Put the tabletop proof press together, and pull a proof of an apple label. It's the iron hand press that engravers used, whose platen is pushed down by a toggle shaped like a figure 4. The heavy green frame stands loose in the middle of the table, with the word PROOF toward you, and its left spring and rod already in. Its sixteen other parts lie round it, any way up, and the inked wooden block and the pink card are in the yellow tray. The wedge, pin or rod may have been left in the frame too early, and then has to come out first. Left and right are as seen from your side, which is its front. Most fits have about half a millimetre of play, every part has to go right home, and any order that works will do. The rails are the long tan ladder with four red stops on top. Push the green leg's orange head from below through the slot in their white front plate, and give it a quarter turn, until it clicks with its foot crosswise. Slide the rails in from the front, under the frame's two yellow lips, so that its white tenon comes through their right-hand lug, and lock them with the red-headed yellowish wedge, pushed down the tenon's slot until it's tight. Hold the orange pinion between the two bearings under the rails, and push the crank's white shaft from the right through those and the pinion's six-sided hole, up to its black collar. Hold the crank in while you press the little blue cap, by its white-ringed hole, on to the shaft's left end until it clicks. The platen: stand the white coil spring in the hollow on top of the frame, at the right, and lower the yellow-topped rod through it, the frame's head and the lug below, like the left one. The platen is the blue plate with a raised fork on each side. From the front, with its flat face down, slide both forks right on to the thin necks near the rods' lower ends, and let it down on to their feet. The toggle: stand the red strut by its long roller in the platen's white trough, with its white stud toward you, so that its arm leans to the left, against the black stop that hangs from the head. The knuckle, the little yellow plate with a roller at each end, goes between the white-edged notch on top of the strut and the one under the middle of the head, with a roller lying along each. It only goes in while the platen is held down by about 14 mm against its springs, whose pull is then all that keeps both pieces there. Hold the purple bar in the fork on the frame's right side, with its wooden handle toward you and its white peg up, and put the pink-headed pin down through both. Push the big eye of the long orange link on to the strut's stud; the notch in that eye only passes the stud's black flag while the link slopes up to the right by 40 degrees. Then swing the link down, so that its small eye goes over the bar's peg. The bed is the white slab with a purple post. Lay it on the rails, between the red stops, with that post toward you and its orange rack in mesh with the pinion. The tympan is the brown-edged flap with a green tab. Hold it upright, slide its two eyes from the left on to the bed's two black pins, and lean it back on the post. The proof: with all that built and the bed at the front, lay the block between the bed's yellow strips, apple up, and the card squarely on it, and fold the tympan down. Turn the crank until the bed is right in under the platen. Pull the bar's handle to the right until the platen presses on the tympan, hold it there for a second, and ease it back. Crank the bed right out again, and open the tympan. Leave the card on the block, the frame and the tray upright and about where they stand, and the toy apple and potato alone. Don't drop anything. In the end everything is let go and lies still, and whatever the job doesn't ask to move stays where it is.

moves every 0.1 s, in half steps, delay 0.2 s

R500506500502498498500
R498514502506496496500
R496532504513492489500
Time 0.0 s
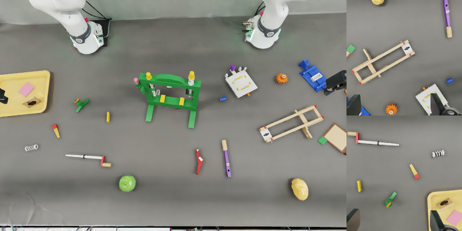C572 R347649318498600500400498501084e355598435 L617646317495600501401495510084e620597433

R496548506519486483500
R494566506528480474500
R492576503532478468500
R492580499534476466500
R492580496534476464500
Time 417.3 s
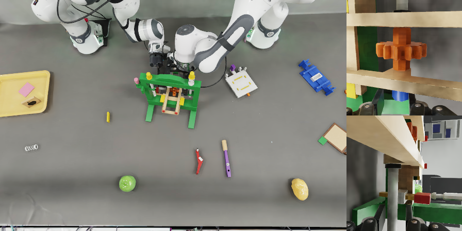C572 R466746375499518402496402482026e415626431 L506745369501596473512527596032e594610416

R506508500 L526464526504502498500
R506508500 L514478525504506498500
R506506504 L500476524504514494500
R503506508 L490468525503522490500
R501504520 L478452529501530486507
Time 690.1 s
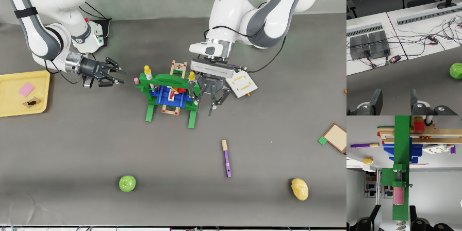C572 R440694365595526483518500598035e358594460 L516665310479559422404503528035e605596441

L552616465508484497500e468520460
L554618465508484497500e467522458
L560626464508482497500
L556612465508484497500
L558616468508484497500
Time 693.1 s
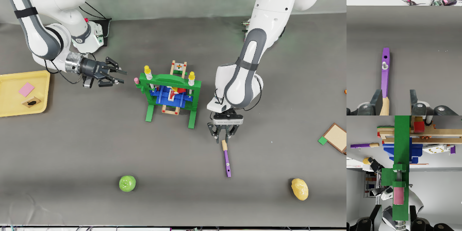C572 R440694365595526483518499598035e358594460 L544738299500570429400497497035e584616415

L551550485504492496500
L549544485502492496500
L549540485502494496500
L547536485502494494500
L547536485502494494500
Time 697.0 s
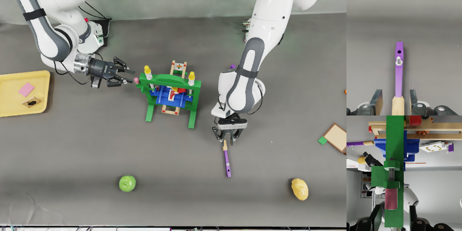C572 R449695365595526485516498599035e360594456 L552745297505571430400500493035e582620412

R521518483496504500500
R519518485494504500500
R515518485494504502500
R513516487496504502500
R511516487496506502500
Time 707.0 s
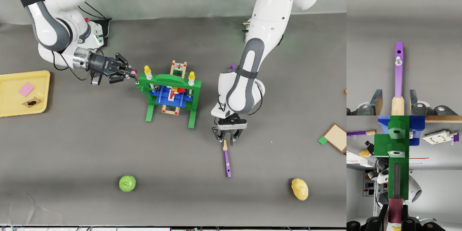C572 R454683362595526483518500598017e359594462 L552745297505571430400500493035e582621411

L501556446
L499552450
L494536464
L492526469
L492518475
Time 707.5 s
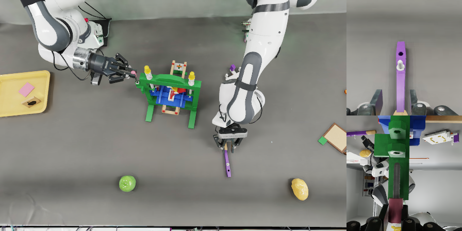C572 R454683362595526483517500598017e359594462 L553754289505572430400501494035e581628404

L493514478
L495514480
L497514482
L497516482
L497514486
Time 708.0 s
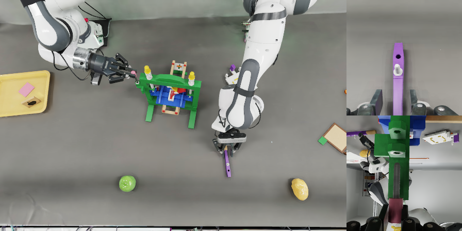C572 R454683362595526483517500598017e359594462 L553757286504571430400501495035e580633401

L495512488
L495510490
L495508492
L497506492
L496506494
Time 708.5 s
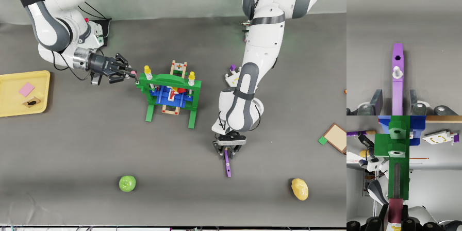C572 R454683362595526483517500598017e359594462 L553759284504571430400501495035e580635400

L496504496
L496504498
L496504498
L496502498
L498502498
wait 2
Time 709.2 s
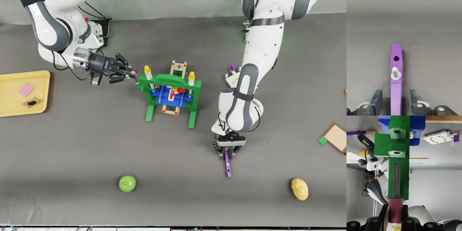C572 R454683362595526483517500598017e359594462 L553759283504571430400501495035e580636399

L500502500500500502464
L500500500500500502464
L500500500500502502466
L500498500500502500481
L500498500500502500487
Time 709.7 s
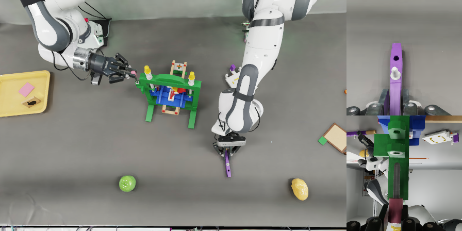C572 R454683363595526483517500598017e359594462 L553760283504571430400499494016e580637399

L500498500500502498487
L500498500498502498487
hold
hold
hold
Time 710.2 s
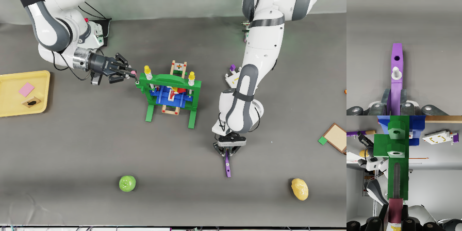C572 R454683363595526483517500598017e359594462 L553760283503571430400499495013e580637399

hold
hold
hold
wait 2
L500492500
L500484500
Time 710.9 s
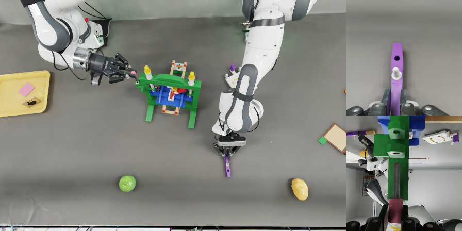C572 R454683363595526483517500598017e359594462 L553760283503571430400499495013e580636399

L500464502
L500442504
L499412516
L500388530
L503368554502502498490
L503358574
L502354592504502496490
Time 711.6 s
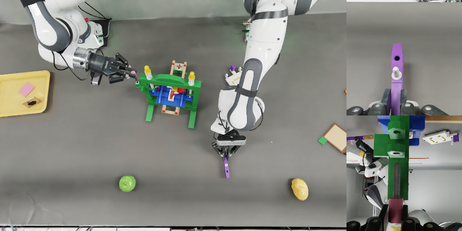C572 R454683363595526483517500598017e359594462 L549749282501570428400498496013e581631402

L504354600504502494490
L503358606504502494490
L503362610504502494490
L503366612504502494490
L501368610504502494490
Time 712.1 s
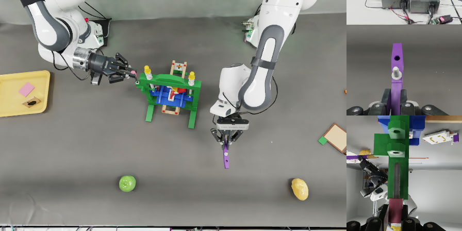C572 R454683363595526483517500598017e359594462 L544723292498569427400497500013e589612416

L497372614504504494490
L493376616506506496490
L486384619506506496490
L482390623506508494490
L476396625504510494490
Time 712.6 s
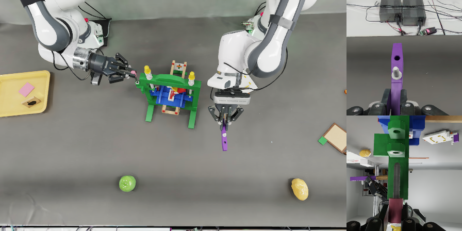C572 R454683363595526483517500598017e359594462 L539697307496567426400497502013e602599434

L470402628504512494490
L466408630504512496490
L464412630504512494490
L460418630504514494490
L458424630504516494490
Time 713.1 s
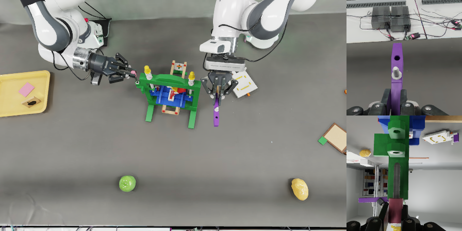C572 R454683363595526483517500598017e359594462 L529676326491566425400497508013e614593449

L462440618506516494490
L467454606506514494490e541500553
L472464596506512494490e531502544
L488482569506510494490
L488486567504510492490
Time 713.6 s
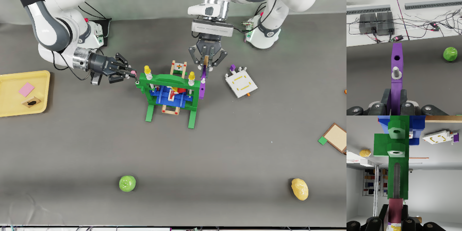C572 R454683363595526483517500598017e359594462 L517660345485564425401496516013e623593458

L486486567504510492490
L477482579504512492490
L484486567504510492490
L477486573504512492490
L471488574504512494490
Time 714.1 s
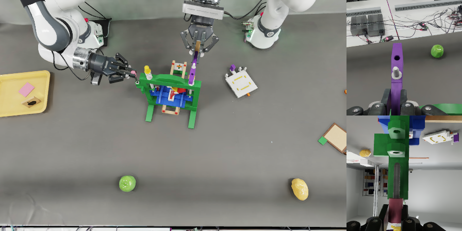C572 R454683363595526483517500598017e359594462 L509655356481563425402496522013e624593461

L463488582504512494490
L474492564504510494490
L470498566504510494490
L464506568504510494490
L455510575504512494490
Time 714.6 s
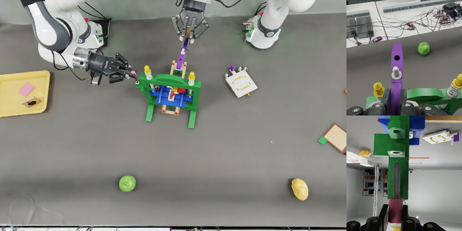C572 R454683363595526483517500598017e359594462 L501652368476562426404497529013e625593463

L466512560504508494490
L460524558504508496490
L454534555504508496490
L444544561504510496490
L453536545502508496490
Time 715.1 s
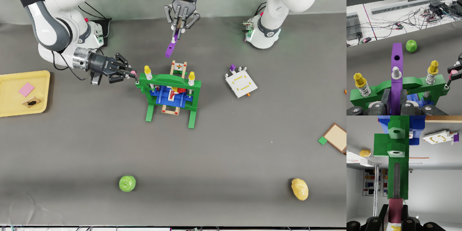C572 R454683363595526483517500598017e359594462 L493653379470561427407498536013e624593464

L449544541502508496490
L448550537500510498490
L441560538498512498490
L440576534498512498490
L444588529500510498490
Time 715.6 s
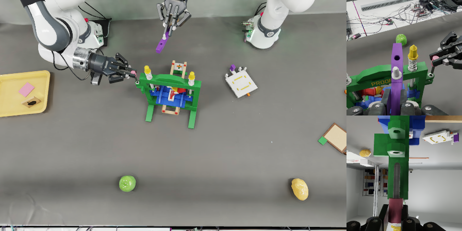C572 R454683363595526483517500598017e359594462 L485659388467562429409499541013e619593462

L446592523500510498490
L455596511502510498490
L462598504502508498490
L466598498502508498490
L474572494
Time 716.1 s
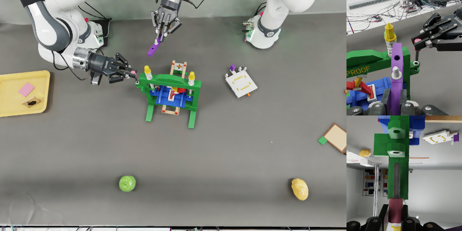C572 R454683363595526483518500598017e359594462 L476675393463560429411499546013e609593458

L476574492
L477576489502504500490
L477586489500506500490
L481572491
L479578491502504498490
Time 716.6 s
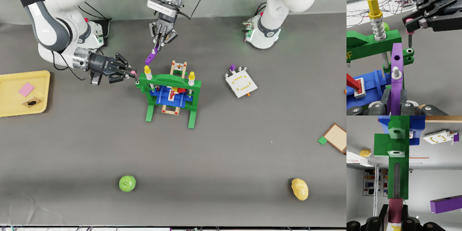C572 R454683363595526483518500598017e359594462 L472689392461560430412500548013e600595454

L479572487504504498490
L479570487
L483558487504504498490
L483548483
L483538481
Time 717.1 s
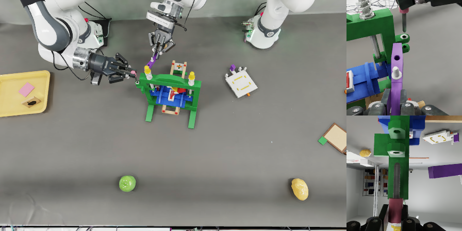C572 R454683363595526483518500598017e359594462 L469702391460560430413500550013e592598449

L483532481502504498490
L487528481
L491522487
L493516486
L493510486
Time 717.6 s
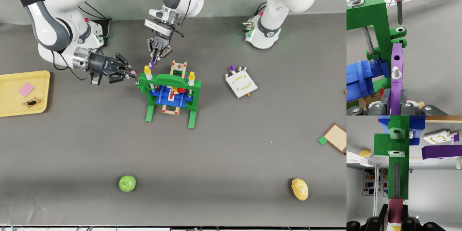C572 R454683363595526483518500598017e359594462 L466708389459560431414500551013e587601446

L491508481
L493506484
L493508484
L495510486
L497510490
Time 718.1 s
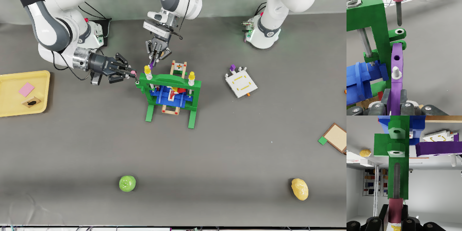C572 R454683363595526483518500598017e359594462 L465709387459559431414500550013e585602445

L499510492
L500508494
L500508496
L502506496
L502504496
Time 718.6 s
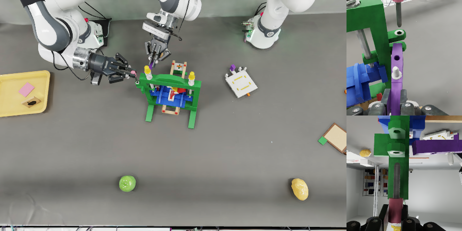C572 R454683363595526483518500598017e359594462 L464709386459560431414499550013e584602444

hold
hold
hold
hold
hold
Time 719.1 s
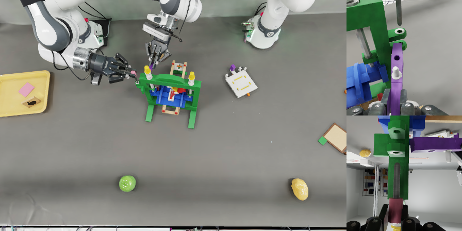C572 R454683363595526483518500598017e359594462 L464710385459561432414500551013e584603444

L498502500
hold
L494504496
L490504493
L489504489
L487506485
L489506483
L491508485
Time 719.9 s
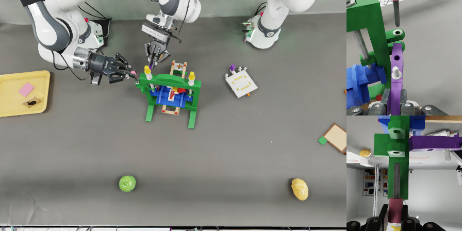C572 R454683363595526483518500598017e359594462 L463710384459561432414500552013e583603443

L493508488
L495508488
L495504488502500498490
L497502490506500496490
L497498490508500495490
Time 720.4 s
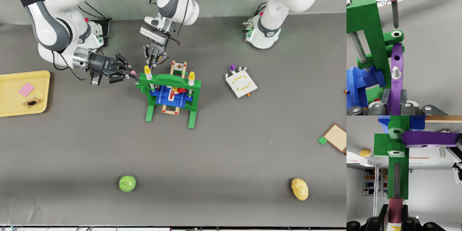C572 R454683363595526483518500598017e359594462 L461711382459561432414500552013e582604442

L495494488512498495490
L495492488512498495490
L495488486512498495490
L495486484512498495490
L495482482512496495490
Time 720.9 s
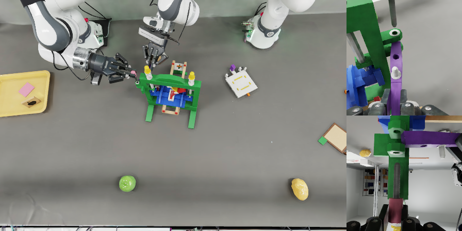C572 R454683363595526483518500598017e359594462 L461711382461565435415501553013e582604441

L495484482510496495490
L497486482508496497490
L497490484
L499492488
L498496496
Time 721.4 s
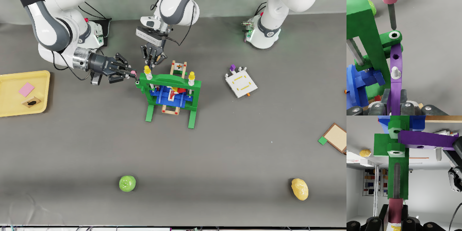C572 R454683363595526483518500598017e359594462 L460709381463570439415501553013e582604441

hold
L500498506
L500500504
hold
hold
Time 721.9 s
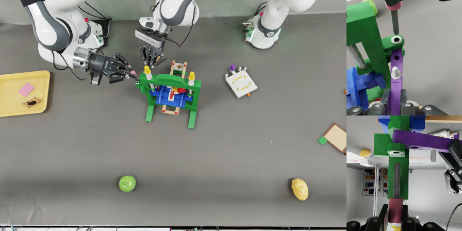C572 R454683363595526483518500598017e359594462 L460709380463571440414500552013e582604440

hold
L504500498
L504502498
L504502498
hold
hold
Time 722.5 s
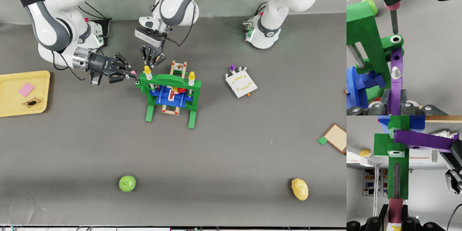C572 R454683363595526483518500598017e359594462 L460709380464571440414500552013e582604440

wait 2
L500500500
L498500496
L495500492
L491498487502502498490
L487498483
L485498481
L485500481
L483500485
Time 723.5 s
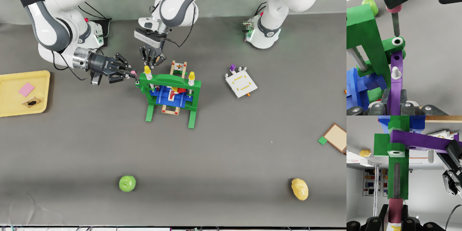C572 R454683363595526483518500598017e359594462 L460708379465572440414501551013e582605439

L485500487
L485500489
L487500489
L487500489
L489500491
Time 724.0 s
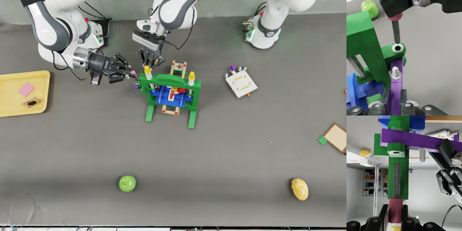C572 R454683363595526483518500598017e359594462 L458708376465572440414501551013e581606438

L488500493
L490500495
L492500497
L494500498
L494500498
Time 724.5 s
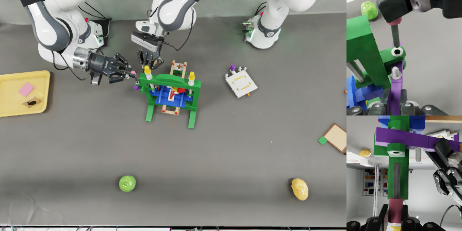C572 R454683363595526483518500598017e359594462 L457708375465572440414501551013e580606437

L494500500
L496500500
L496500500
hold
hold
hold
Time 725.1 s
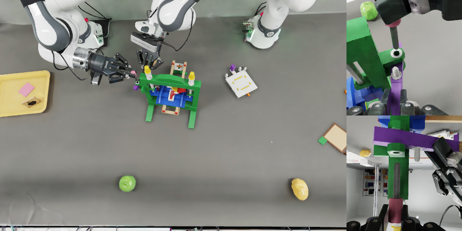C572 R454683363595526483518500598017e359594462 L457708374465572440414501552013e580607437

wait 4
R500502500
R500506498
R500508498
R500514498
R500518498
R502522498
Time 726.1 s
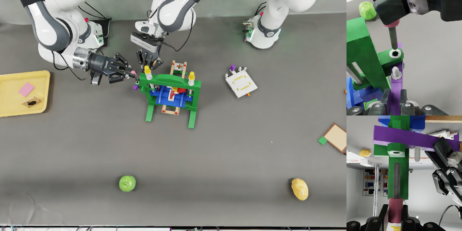C572 R454683363595526483517500598017e359594462 L456708374464572441415500552013e580607437

R502522496
R502524494
R504524494
R504524494
R504524494
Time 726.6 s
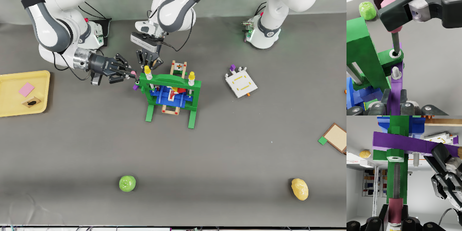C572 R453685363595526483517501599017e359594461 L456708374464572441415500552013e580607437

R504524494
R504524494
R502530494
R502536494
R502540496
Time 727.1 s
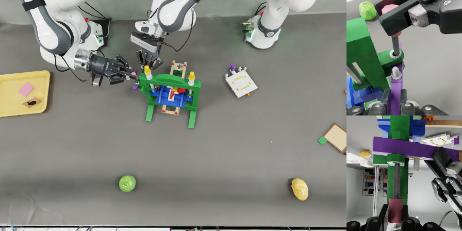C572 R453686363595526483517501598017e359594460 L456708374464572441415500552013e580607437

R502544496
R502542498
R502544498
R502542498
R502536498
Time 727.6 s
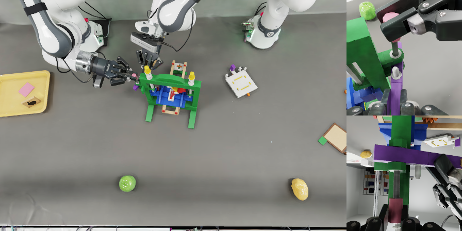C572 R453689362595525482518502598017e360594458 L456708374464572441415500552013e580607437

R502540500
R502544500
R502544500
R502546500
R502548500
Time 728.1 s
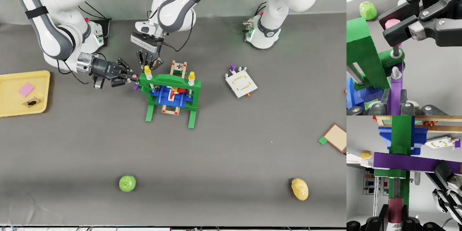C572 R453691362595525483518502598017e361594456 L457708374464572441415500552013e580607437

R502546500
R502546500
R502544500
R502542500
R502542500
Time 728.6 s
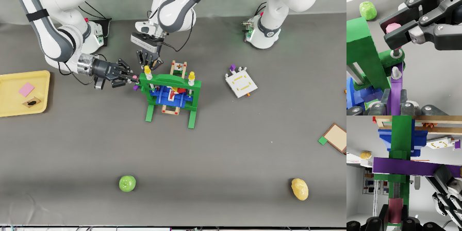C572 R453693362595524483517502598017e361595454 L457708374464572441415500552013e580607437

R502540500
R502540500
R502540500
R502540500
R502538500
R502538500
R502538500
R502538500
R502536500
R502534500
R502534500
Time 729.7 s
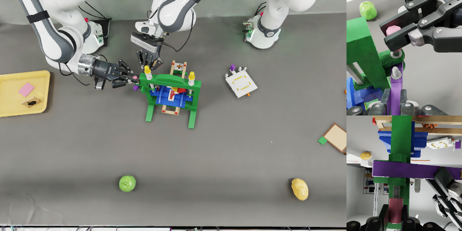C572 R454694362595524482518501598017e361595453 L457708374464572441415500552013e580607437

R502532500
R502532500
R502532500
R502532500
R502532500
R502534500 L500498502
R502534500 L502498502
R502536500
R502538500 L504498502
R502538500 L506498500
R502538500 L506498500
R502538500 L506498500
R502538500 L508498501
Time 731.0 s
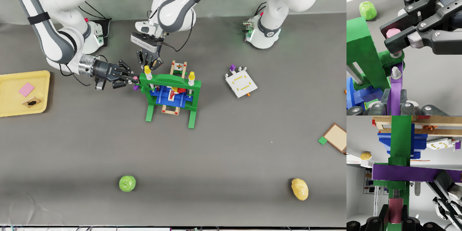C572 R454695362595524482518501598017e362595452 L457708374464572441415500552013e580607437

R502538500 L508498501
R502536500 L508498501
R502534500 L506498500
R502532500 L506498500
R502530500 L506498500
R502528500 L506498500
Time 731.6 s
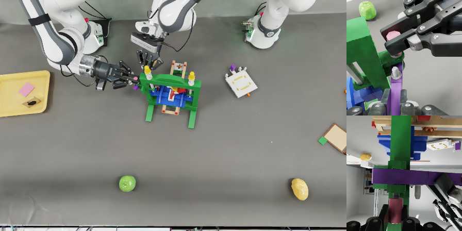C572 R454696362595524482518501598017e362595451 L457708374464572441415500552013e580607437

R502526500 L506498500
R502526500 L506498500
R502526500 L506498500
R502528500 L506498500
R502530500 L506498500
R502532500 L504498500
R502534500
R502538500 L502500500
R502538500
R502540500
R502538500
R502536500
